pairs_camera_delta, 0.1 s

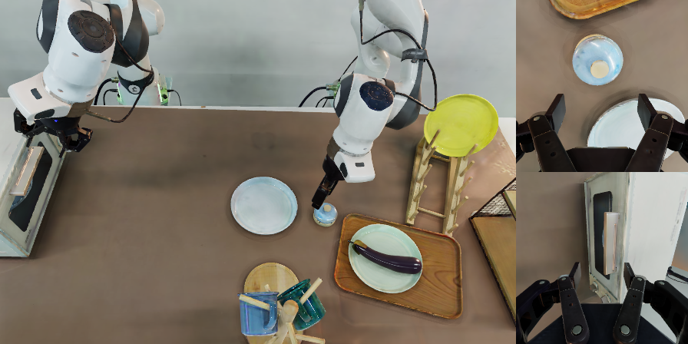R -455 -53 794, -57 49 66, -82 -32 -47, 60. L 169 66 974, -18 63 75, -53 58 -62, 75. Camera 890, 6 -59 -81

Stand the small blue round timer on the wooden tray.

R: position x=+0 y=+0 z=+0 rotation rx=+0.1 ry=+0.0 rz=+0.0 grip=-1 | L: position x=+15 y=+10 z=-5 rotation rx=+3.2 ry=+0.9 rz=-7.2 grip=+9
